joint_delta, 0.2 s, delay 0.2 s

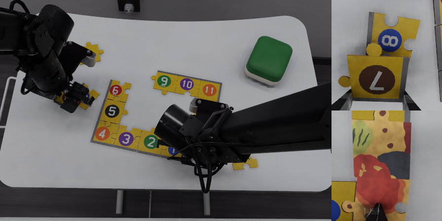R joints 57 111 47 -17 17 66, 214 -72 14, 29 -3 -96, -20 -98 -3, 0. L joints -15 111 61 -36 -1 13, 316 219 44, 2 -1 -100, -47 -88 0, 50. Camera -12 10 711, 42 -2 -91, 0 -100 2

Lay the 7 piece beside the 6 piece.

R497509489504487504500 L456582632445489988490
